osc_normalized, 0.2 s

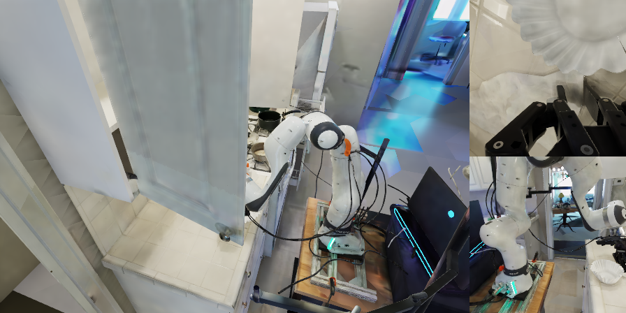R 541 99 21, 20 -39 -90, -41 80 -44, 28. Camera 230 888 1041, 25 -75 -61, -95 -31 0

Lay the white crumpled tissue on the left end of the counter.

[0.002, -0.002, -0.002, 0.000, 0.000, 0.000, 0.99]
